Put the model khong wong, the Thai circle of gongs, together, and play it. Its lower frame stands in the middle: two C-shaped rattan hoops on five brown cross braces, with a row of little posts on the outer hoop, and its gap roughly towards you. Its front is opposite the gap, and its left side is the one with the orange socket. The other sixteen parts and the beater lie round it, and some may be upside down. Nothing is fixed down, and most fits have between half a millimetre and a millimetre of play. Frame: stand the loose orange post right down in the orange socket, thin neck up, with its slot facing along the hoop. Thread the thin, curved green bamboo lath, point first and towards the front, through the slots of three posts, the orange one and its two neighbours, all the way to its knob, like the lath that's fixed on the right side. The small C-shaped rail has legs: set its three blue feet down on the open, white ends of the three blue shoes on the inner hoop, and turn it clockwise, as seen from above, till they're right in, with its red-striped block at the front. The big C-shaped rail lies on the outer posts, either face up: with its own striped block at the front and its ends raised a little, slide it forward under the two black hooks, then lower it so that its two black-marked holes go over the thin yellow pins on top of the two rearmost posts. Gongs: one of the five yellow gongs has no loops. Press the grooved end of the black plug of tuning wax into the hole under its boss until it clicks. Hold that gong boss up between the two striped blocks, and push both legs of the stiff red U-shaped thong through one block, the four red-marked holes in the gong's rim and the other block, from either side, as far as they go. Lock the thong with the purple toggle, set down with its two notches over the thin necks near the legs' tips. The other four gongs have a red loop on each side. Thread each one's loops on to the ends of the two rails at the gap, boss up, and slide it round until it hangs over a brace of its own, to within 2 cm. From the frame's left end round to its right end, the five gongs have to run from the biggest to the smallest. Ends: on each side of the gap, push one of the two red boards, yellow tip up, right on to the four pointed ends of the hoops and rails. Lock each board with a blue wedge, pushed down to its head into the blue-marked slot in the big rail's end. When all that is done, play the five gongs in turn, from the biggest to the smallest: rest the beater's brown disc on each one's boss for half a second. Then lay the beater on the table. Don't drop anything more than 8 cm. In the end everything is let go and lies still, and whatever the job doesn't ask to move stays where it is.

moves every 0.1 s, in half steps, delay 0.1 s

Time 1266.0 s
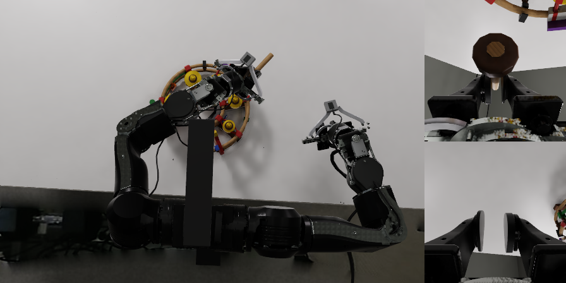C581 R577856319492589546402501481025e597797248 L530849353559564550428513568013e451822303

L478570399e465568419
L478562399496500498490e467562417
L483540427e475542437
L490522460e487520467
L495510486
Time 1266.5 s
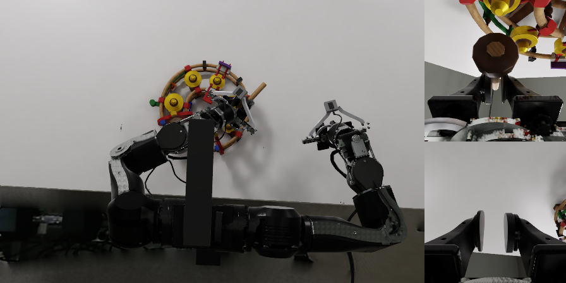C581 R577856319492589546402501481025e597797248 L526859336560563550428514568013e446832291

L498504498
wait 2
L500504498
L500502498
L500506498500500498490
L500510496
L500512496
L498512498
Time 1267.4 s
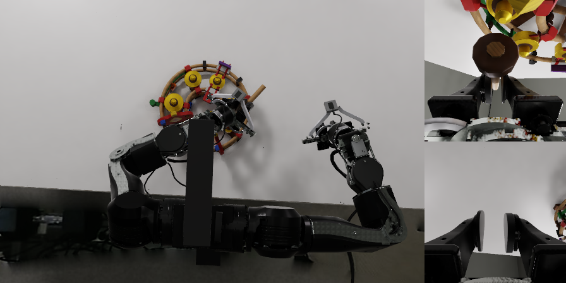C581 R577856319492589546402501481025e597797248 L526860335560562550428515568013e446833289

L498510498502502500490
L500508498
L500510498
L502510498
L502508496
